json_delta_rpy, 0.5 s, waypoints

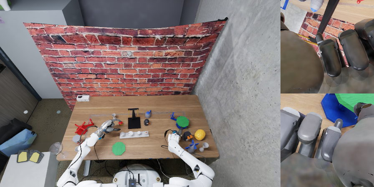R 566 -432 67, 96 -29 -7, 3 -16 99, 30, tips -65 -144 229, -62 -182 228, -30 -139 134, -6 -137 139, 10 -146 127. L 563 153 147, 3 -84 -55, 100 2 2, 66, tips -67 134 220, -69 214 220, -28 153 120, -7 157 116, 12 162 110. Camera -71 -41 1339, 65 0 -76, -2 -100 -1

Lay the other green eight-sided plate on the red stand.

{"right": {"position": {"x": -6.1, "y": 2.7, "z": 1.0}, "rotation": {"roll": 0.1, "pitch": -0.2, "yaw": 0.1}, "grip": 0.34, "thumb": {"thumb_x": 0.1, "thumb_y": -0.2, "thumb_z": 0.0}, "index": {"index_x": 0.1, "index_y": 0.3, "index_z": -0.1}}, "left": {"position": {"x": -71.7, "y": -4.2, "z": -53.3}, "rotation": {"roll": 35.5, "pitch": -6.8, "yaw": -30.3}, "grip": 0.50, "thumb": {"thumb_x": 4.0, "thumb_y": 8.5, "thumb_z": -0.4}, "index": {"index_x": 4.9, "index_y": -10.9, "index_z": 0.5}}}
